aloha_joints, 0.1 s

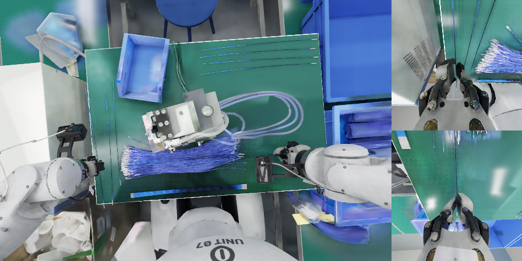R joints -126 40 98 -140 -27 -6 34, 220 -223 52, 5 17 -98, 100 0 5, 1. L joints 92 -11 -71 -129 9 44 -67, 230 332 40, -1 -1 -100, 7 -100 0, 1. Camera 310 25 750, 0 0 -100, -8 -100 0
[1.600, -0.187, -1.245, -2.256, 0.151, 0.766, -1.171, 0.01, -2.203, 0.697, 1.718, -2.445, -0.475, -0.098, 0.591, 0.01]

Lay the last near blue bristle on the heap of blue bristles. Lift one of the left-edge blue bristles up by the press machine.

[1.600, -0.187, -1.245, -2.256, 0.151, 0.766, -1.171, 0.00, -2.352, 0.795, 1.915, -2.441, -0.358, 0.005, 0.638, 0.00]
